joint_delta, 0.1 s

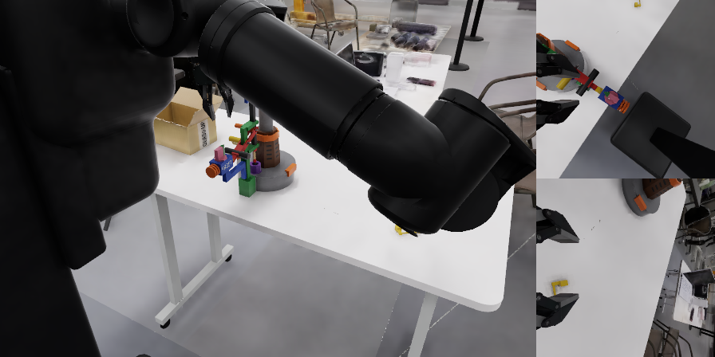R joints 7 -68 21 -98 -51 12 15, 439 -361 117, 64 41 -65, 56 -83 2, 70. L joints 74 136 63 -124 17 17 -55, 346 59 257, -7 -25 -97, -60 78 -16, 32. Camera -345 -555 631, 70 48 -52, 56 -83 -1

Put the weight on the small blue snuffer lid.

R447532525583552493580501 L505468503487525521519501
